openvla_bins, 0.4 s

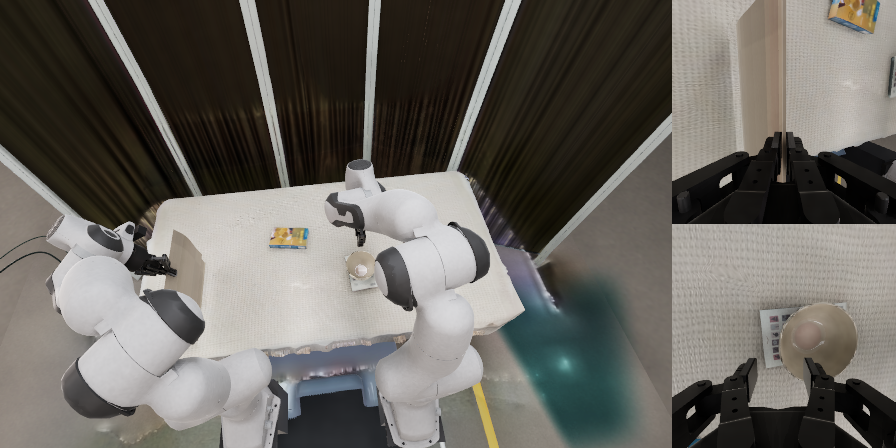R 84 49 1284, 5 68 73, 10 73 -68, 42. L -511 149 1102, 48 43 77, 87 -35 -35, 4. Camera 1256, -3 -54 -84

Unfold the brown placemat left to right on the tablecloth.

128 128 128 128 128 128 126 156 140 152 126 123 132 1
